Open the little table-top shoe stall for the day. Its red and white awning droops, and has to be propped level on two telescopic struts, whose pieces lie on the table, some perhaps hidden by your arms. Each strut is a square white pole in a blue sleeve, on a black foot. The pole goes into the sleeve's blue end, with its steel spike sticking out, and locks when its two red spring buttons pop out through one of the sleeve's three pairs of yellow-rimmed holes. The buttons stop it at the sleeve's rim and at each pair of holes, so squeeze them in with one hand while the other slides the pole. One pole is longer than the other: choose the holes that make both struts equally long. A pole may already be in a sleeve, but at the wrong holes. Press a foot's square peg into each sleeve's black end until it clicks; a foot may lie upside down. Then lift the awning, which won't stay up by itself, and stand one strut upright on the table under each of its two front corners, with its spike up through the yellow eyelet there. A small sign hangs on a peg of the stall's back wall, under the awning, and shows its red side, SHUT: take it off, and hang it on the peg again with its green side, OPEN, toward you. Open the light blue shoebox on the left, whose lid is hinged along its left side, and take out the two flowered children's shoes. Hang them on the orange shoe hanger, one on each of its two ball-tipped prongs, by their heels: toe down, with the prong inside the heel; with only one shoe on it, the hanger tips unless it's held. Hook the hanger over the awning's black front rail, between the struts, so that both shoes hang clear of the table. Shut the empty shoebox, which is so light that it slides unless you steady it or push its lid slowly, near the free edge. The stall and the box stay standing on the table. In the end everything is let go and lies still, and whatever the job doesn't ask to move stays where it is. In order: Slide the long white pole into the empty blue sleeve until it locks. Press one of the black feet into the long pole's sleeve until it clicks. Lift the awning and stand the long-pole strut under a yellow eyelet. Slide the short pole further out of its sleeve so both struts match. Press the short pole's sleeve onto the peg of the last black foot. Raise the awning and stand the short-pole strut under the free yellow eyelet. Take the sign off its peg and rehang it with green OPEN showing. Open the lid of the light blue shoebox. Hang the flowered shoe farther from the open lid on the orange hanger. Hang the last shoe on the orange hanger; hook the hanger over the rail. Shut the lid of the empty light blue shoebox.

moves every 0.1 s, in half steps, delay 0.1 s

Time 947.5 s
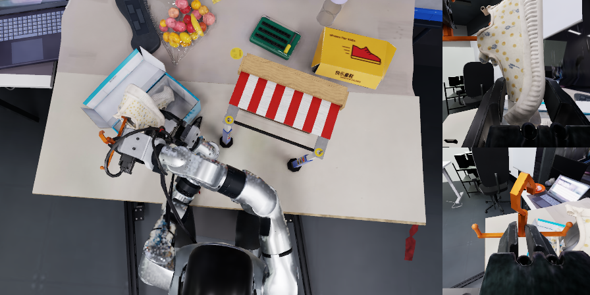C578 R438662288408528528529501596011e521659255 L456682308421456543544507589042e468711250

hold
R503500504
R506500510
R508500511
R508500514500502500490
R508498514
R507498513499502502490
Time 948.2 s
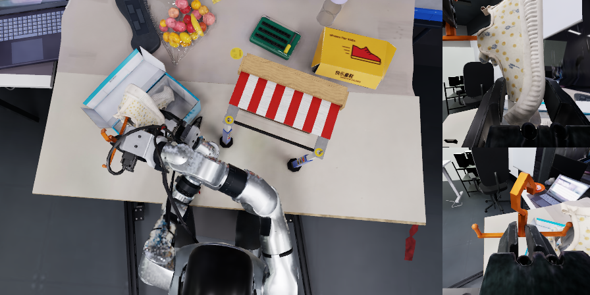C578 R440663289408529528529501596011e521658255 L456682308421456543544507589042e468711250

R507498513
R507496513501502503490
R508498511
R507496513
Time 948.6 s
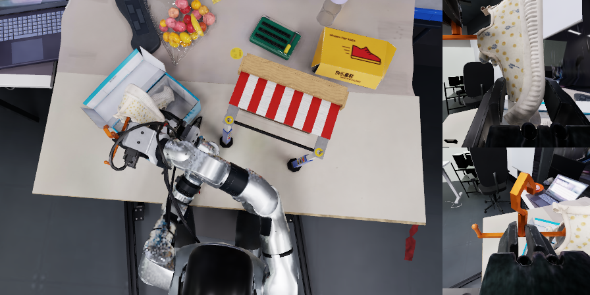C578 R441662291408528529530501595011e522658255 L456682308421456543544507589042e468711250

R508498514500502500490
R507500513
R506498510
R507496513
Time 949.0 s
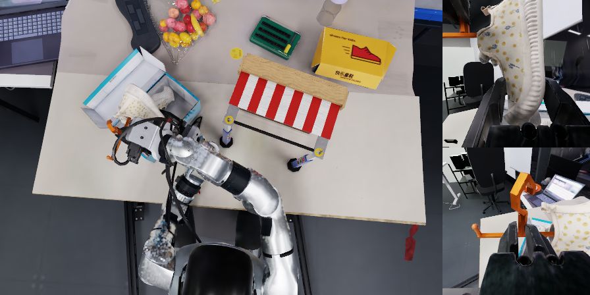C578 R442662293409528530531501595011e522658255 L456682308421456543544507589042e468711250

R505496512
R505492512502502501490
R504490509
R502486505
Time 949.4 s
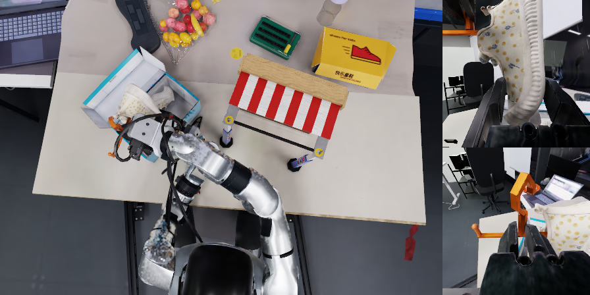C578 R443661295409528530532501595011e521657255 L456682308421456543544507589042e468711250

R500484504
R500488504
R497490501
R498488499
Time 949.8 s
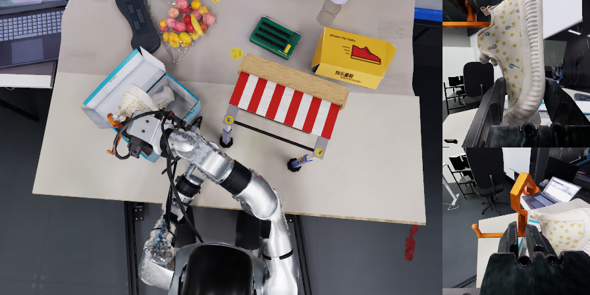C578 R443658296409527531532501595011e520655254 L456682308421456543544507589042e468711250

R497490498
R498496499
hold
hold
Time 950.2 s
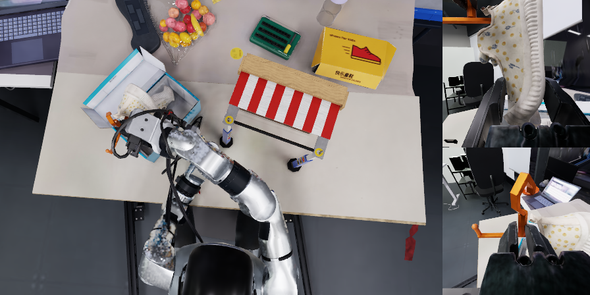C578 R443657296409528531532501595011e520654253 L456682308421456543544507589042e468711250

hold
L500502500500500500531
L500502500500500500531
L500502500500500500523
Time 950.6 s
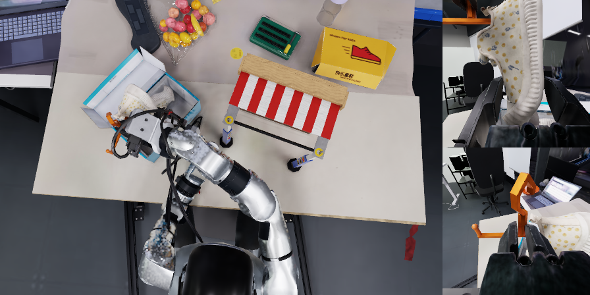C578 R443657296409528530532501595011e520654253 L456682308421456543545507589067e468711250

R498496499 L500502500500500500505
R498496499
R500496500
R500496500
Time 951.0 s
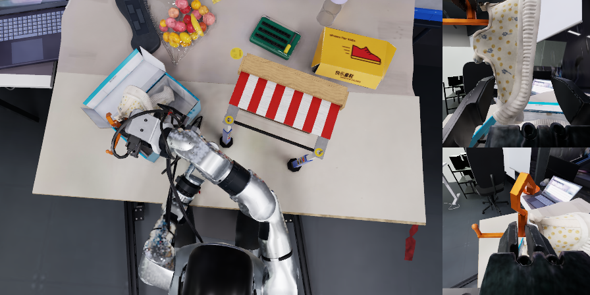C578 R443657296409528530532501595011e519654253 L456682308421456543545507589071e468712249

L520518486500514500500
L537536470500528500500
R502496501 L550542459500538500500
R505494503 L553536459501542498500e502540423
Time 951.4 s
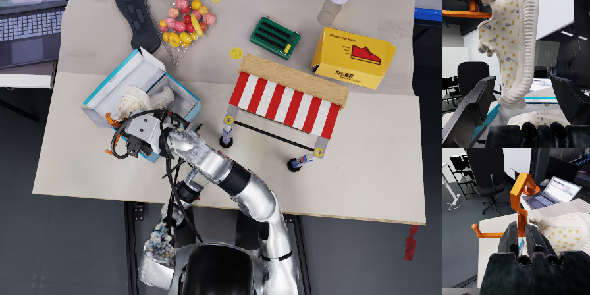C578 R443657296409528530532501595011e520654253 L459686305425456550552508585071e467715244

R513484505502502501491 L535524467498544492500e496534422
R522478506 L513512473493544487500
R532468509501504503491 L496498482491544488500
R536464506500502504491 L493504484486544485500
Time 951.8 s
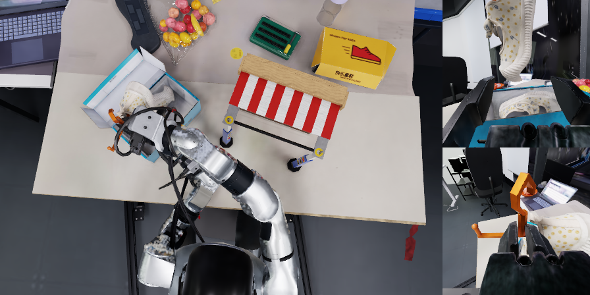C578 R446654297409526532534500594011e521653253 L464691299439461569572508569071e464720231

R538460505 L491508483484544484500
R537460503500500504491 L489508482484544484500
R539464504 L486508483484544484500
R541468505498502503491 L486508483482542483500
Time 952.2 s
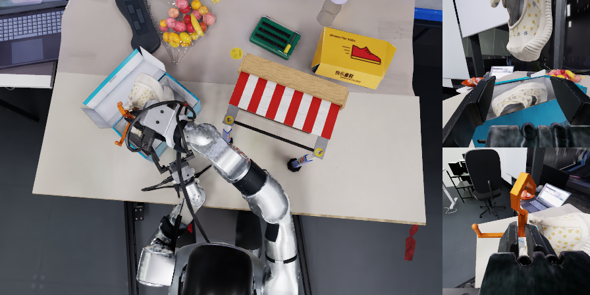C578 R454646299409523535536499593011e526649253 L462693296459475588590507544071e455721221

R538478501 L485508489480542486500
R537484500498498503491 L482506495479540488500
R534494496 L479504509476538493487
R534504496496494500491 L477504517474536497487
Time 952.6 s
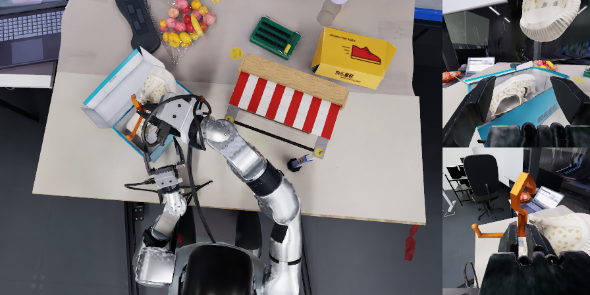C578 R461641300409521536536499593011e531648253 L460694296481487597598505520067e446718216

R535512495495494497491 L472506533470532504492
R533518494495494497491 L468506544467530506500
R534524496496494495491 L464506556464528512500
R532524493496492495491 L458514559460526514500e434436564
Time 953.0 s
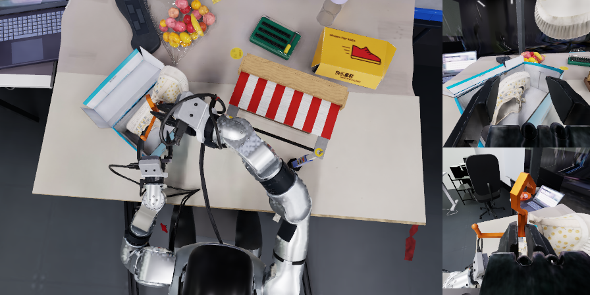C578 R468643300408523533534500594011e537649253 L456693303501503600599511498059e438712223

R532522493497492496491 L457514561460526514500e436424560
R533524494497494496491 L457514561458526513500
R533524494496494495491 L459512560459524511500
R533522494496494495491 L459512557461522512500
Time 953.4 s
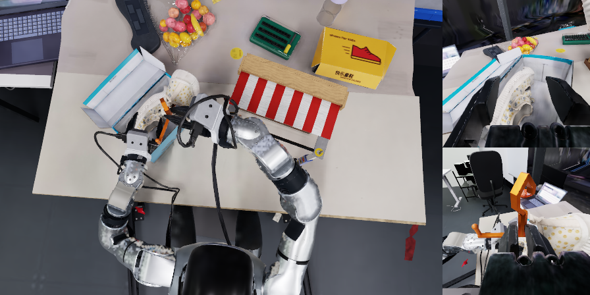C578 R473645299408524530531500595011e542651254 L452693313516523596596518480059e429701233

R534524496496494495491 L472520546462522515500
R534524496497496496491 L477522540461522520500
R532524495497494496491 L492524530466520524500
R531520494497494496491 L497528521466518527500
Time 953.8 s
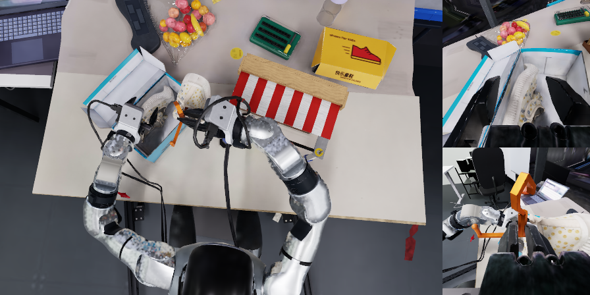C578 R480648299407526527528501596011e547652253 L451694323528546584588523458059e427685244

R518514496 L504534514465518529500
R508508498 L500532512464518530500
R501506498 L499532511468516528500
R500506500 L495530509472512525500
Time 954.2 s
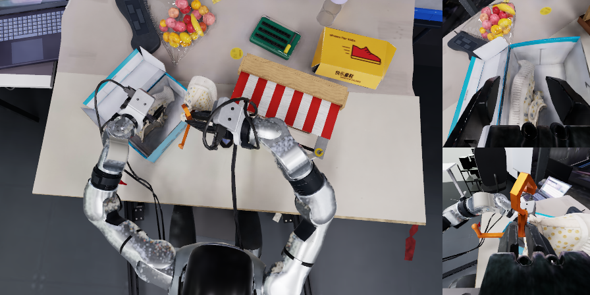C578 R482649298407527525526501596011e550653253 L454697325530563571577528443059e431678252

R500506500 L499524506478510519500
R500506500 L495512504487504511500
L495508504488504509500
L501504507488506509500
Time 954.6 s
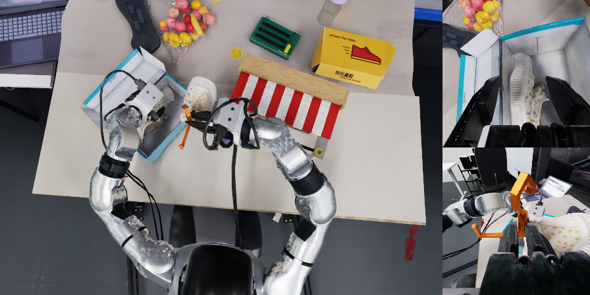C578 R482650298407528525526501597011e550653253 L455701326526576560568529433059e436673257

L503502511487508511500
L501506510487508511500
L497502505492504507500
L494498503
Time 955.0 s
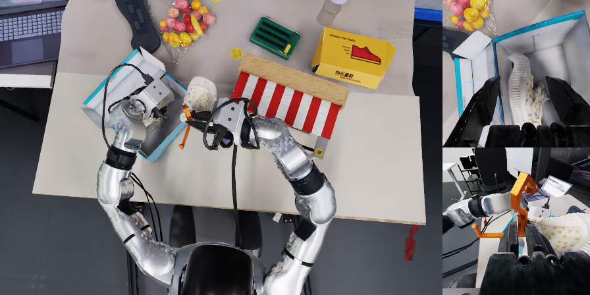C578 R482650298407528525526502597011e550653253 L457702328524581553562529427059e440671260

L493494501
L496492503
L499490502
L498490503
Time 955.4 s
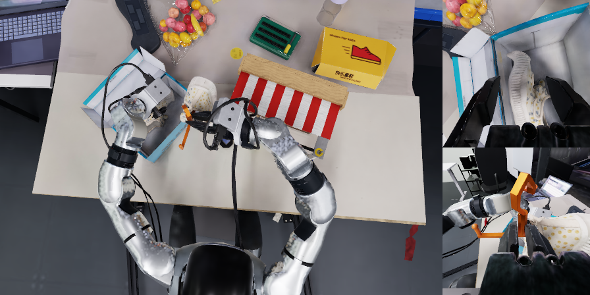C578 R482650298407528525526502597011e550653253 L457703327523583551561529426059e441671261

L499490502
L499492502
L502494501
hold
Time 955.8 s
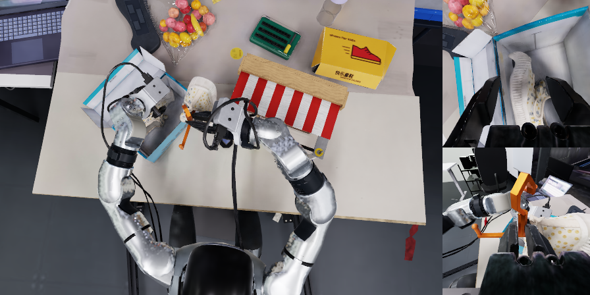C578 R482650298407528525526502596011e550653253 L456702328524582552562528427059e441671261

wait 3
L501504503
L503510506
L502512508
L507514508
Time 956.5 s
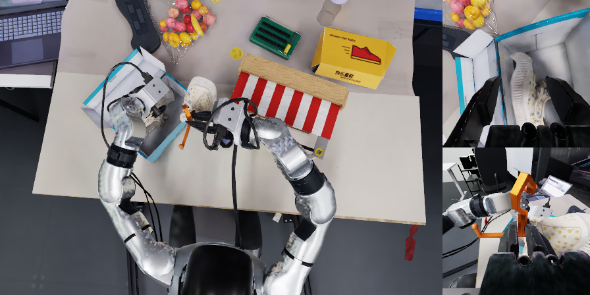C578 R482650298407528525526502596011e550653253 L457702328524582553563529427059e441671261

L505516507
L503516506
L503518506
L502522508
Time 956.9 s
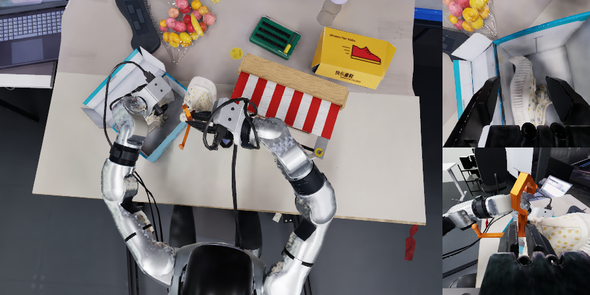C578 R482650298407528525526502596011e550653253 L458703330525581553563528427059e442672262

L502520505
L500520504
L501522503
L501520503
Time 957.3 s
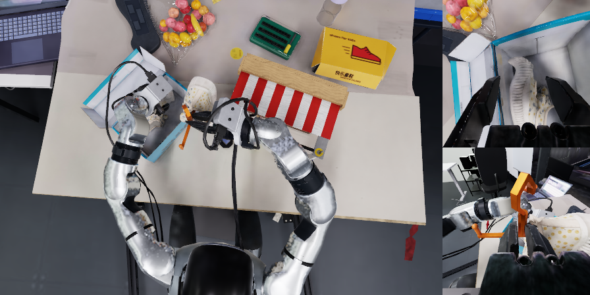C578 R482650298407528525526502596011e550653253 L458706331524581553563528427059e444673263

L501520503
L501522503
L502522501
L502522501
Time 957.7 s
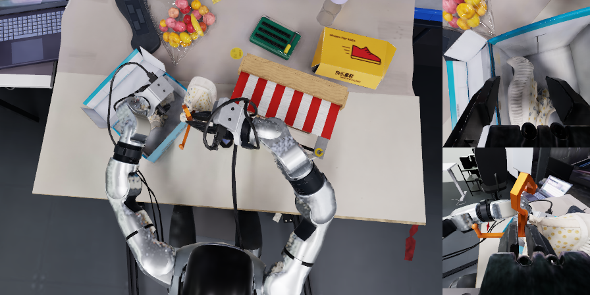C578 R482650298407528525526502596011e550653253 L458708331524581553563528427059e444674263

L503522502
L504520500
L504520500
L503522499
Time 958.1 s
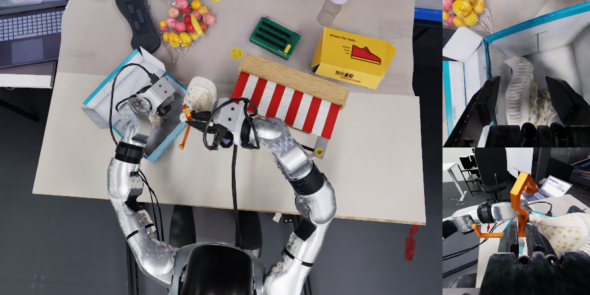C578 R482650298407528525526502596011e550653253 L458710332524581553563529428059e444675263

L504520500
L504520500
L504522500
L503522499
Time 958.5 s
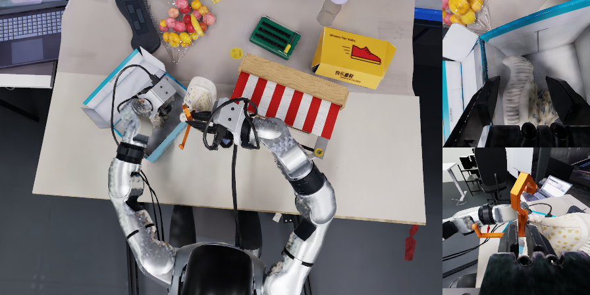C578 R482650298407528525526502596010e550653253 L459712332524581553562529427059e445676263

L503516499
L503512499
L501510498
L501510498
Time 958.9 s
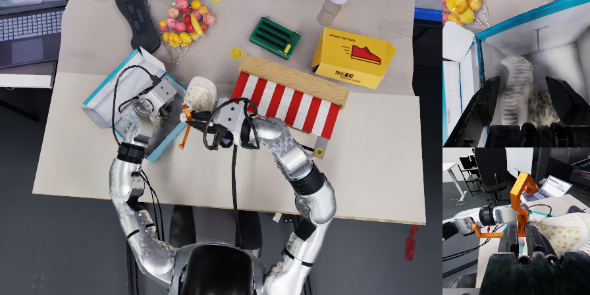C578 R482650298407528525526502596010e550653253 L459714332524581553562529428059e445677263

L502510497
L502510497
L502508497
L499508497
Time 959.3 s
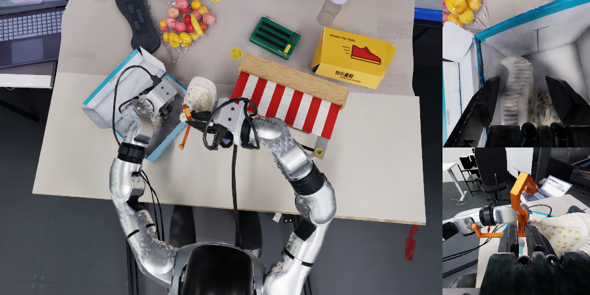C578 R482650298407528525526502596010e550653253 L459714332524581553562529427059e445677263

L499506497
L499506497
L499504497
L499504497
hold
L496500503498502499487
L492496509500502500487
L490492513500502500492
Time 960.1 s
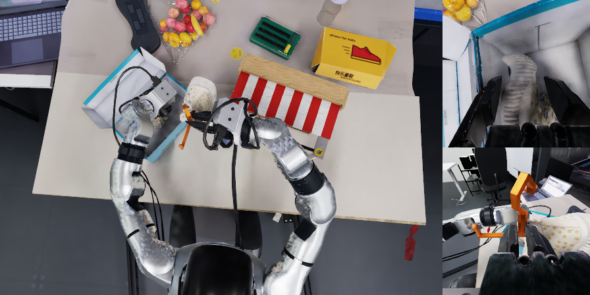C578 R482650298407528525526502596010e550653253 L458715332525582551563527427048e445677263

L495490513502502501478
L495490509503500502479
L499490506503500502485
L499490506505500503485
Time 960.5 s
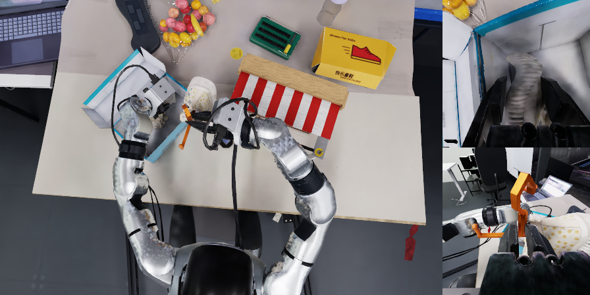C578 R482650298407528525526502596010e550653253 L458715333525583550562526426041e447676264

L497490505505500503486
L497490505
L497490505
L497492505
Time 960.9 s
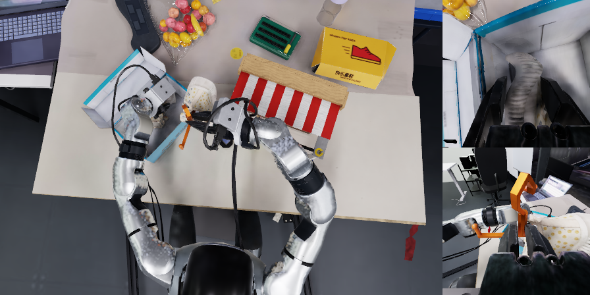C578 R482650298407528525526502596010e550653253 L458715333525582551562527426041e447676264

L498492503
L498492503
L501494503
L502496501
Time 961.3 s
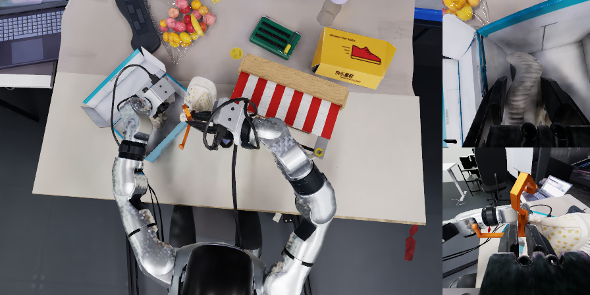C578 R482650298407528525526502596010e550653253 L458715333524582552562528427041e447676264

hold
hold
hold
hold
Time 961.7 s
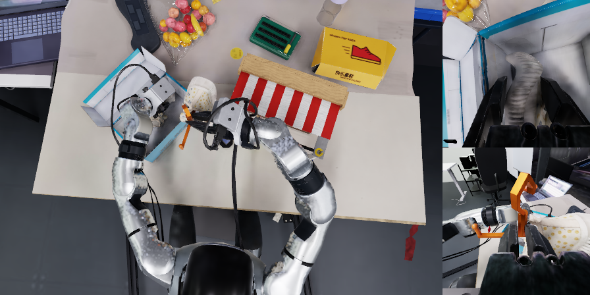C578 R482650298407528525526502596010e550653253 L458714333524582552562528427041e447676264

L504484497
L505470496
L508458493
L509460492
L509440484498502499490
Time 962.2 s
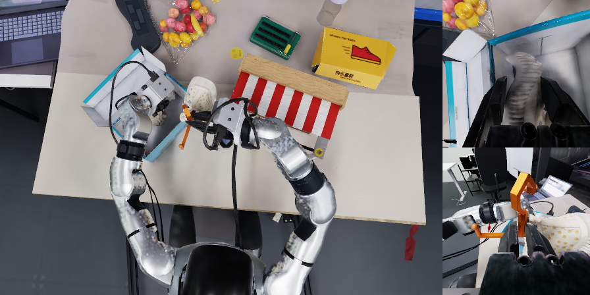C578 R482650298407528525526502596010e550653253 L459709333524581553562529427041e446673264

L510420478500502496490
L511396472501504494490
L516390468502504492490
L511394465503506495490
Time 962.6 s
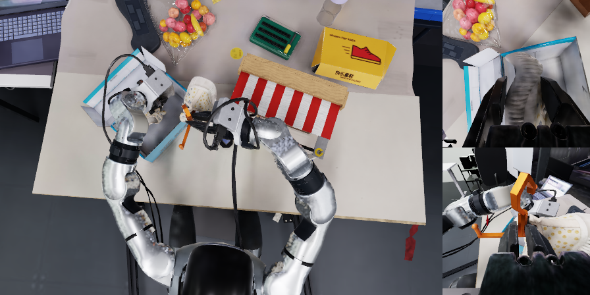C578 R482650298407528525526502596010e550653253 L461689329529578555562528427041e444666262

L504404464505508496490
L488436464512514502490
L476464466520522509490
L471480465526528515490
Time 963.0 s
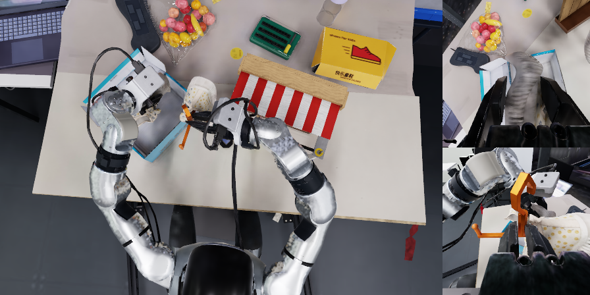C578 R482650298407528525526502596010e550653253 L459675324531575558559533426041e440660258

L482480467532536516490
L482478467535536515490
L482476467536536513490
L484470468536536513490
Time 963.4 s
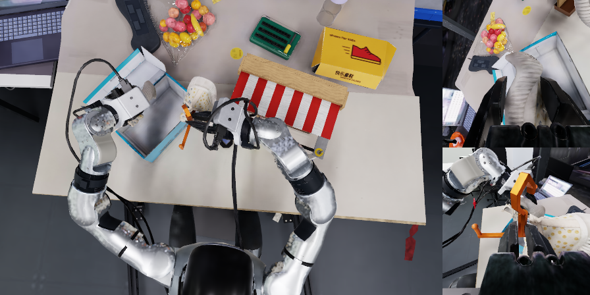C578 R482650298407528525526502596010e550653253 L450673317534567566540553425041e429662247

L484470468536536513490
L488474473536536513490
L491478475536536513490
L501484478538534514490
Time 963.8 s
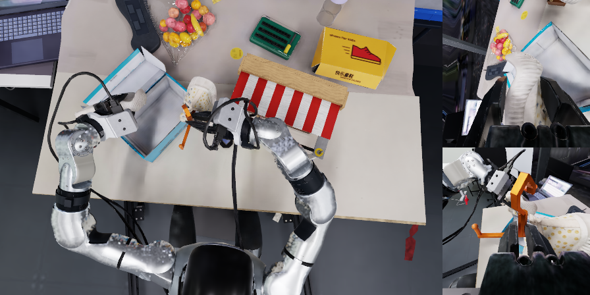C578 R482650298407528525526502596010e550653253 L446672311541559570518570430041e424661237

L500488479538530514490
L510494483537530516490
L513504485536530518490
L509508484536528518490
